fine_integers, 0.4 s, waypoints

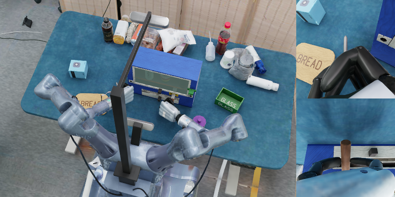R 366 -82 61, 71 1 -70, 0 100 1, 16, tips -1 96 113, -14 113 143, -20 78 90, -37 80 83, -54 81 72. L 350 181 104, 47 49 -74, 53 -82 -20, 16, tips -1 97 117, 18 112 147, 19 79 82, 36 83 73, 54 83 67. Camera -562 -215 1787, 47 13 -87, 26 -96 0
36616,-8160,6069,45,23462,120,1601,-97,9592,11291,-1419,11325,14328,-1951,7783,9025,-3749,7971,8261,-5440,8096,7200,35033,18143,10394,-25393,-6421,-8618,1632,-134,9684,11714,1832,11221,14697,1880,7917,8231,3584,8316,7331,5435,8337,6699

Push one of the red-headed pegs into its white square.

36915,-8254,5578,108,22563,79,0,-98,9590,11306,-1413,11258,14299,-1950,7783,9025,-3749,7971,8261,-5441,8095,7203,35021,18146,10422,-25402,-6398,-8606,0,-133,9679,11729,1831,11212,14693,1880,7917,8231,3585,8315,7334,5436,8336,6702
